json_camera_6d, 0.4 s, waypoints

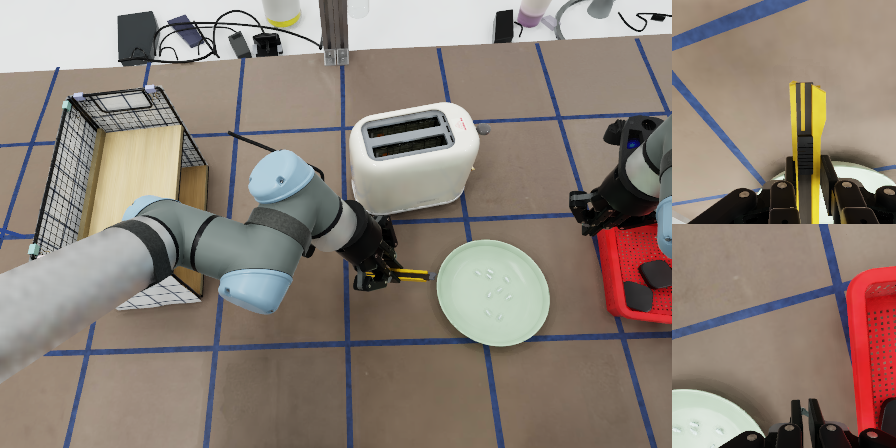R 422 6 725, 6 43 90, 97 18 -15, 9. L 98 82 746, 53 49 69, 30 -87 39, 20. Camera 799, -6 -43 -90
{"right": {"position": [0.422, 0.006, 0.725], "rotation": [0.228, -0.885, 0.406, 0.972, 0.183, -0.147], "gripper": 0.009}, "left": {"position": [0.098, 0.082, 0.746], "rotation": [-0.796, 0.001, 0.605, 0.297, -0.871, 0.392], "gripper": 0.020}}

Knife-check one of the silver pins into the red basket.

{"right": {"position": [0.548, 0.021, 0.714], "rotation": [0.333, -0.860, 0.388, 0.941, 0.279, -0.191], "gripper": 0.000}, "left": {"position": [0.098, 0.082, 0.746], "rotation": [-0.798, 0.001, 0.603, 0.298, -0.869, 0.396], "gripper": 0.000}}
